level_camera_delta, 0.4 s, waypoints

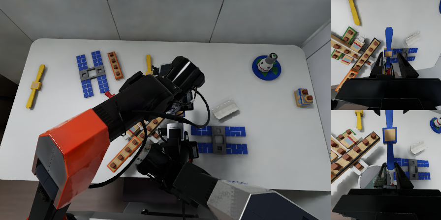R 52 598 118, 17 65 74, 97 -25 0, 19. L 38 536 197, 24 92 30, 97 -26 1, 35. Camera 690, 0 95 32, 100 0 0

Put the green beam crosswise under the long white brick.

R500500500500500500481 L505536511499500502499
